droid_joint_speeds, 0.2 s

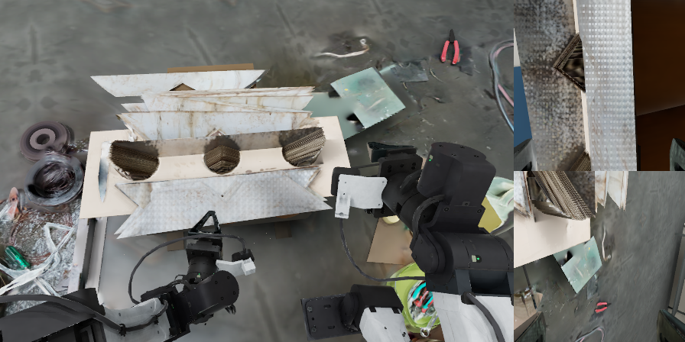R joints -9 43 49 -46 -8 -97, 248 -267 233, 77 1 -64, 64 2 77, 67. L joints -73 94 12 43 -53 55, 208 34 44, 90 -21 -38, -37 5 -93, 79. Camera 50 -9 724, 38 -10 -92, -12 -99 6

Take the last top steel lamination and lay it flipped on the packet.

[0.00, 0.00, 0.00, 0.00, 0.00, 0.00, 0.33, -0.14, -0.16, 0.04, -0.36, -0.11, -0.16, 0.19]
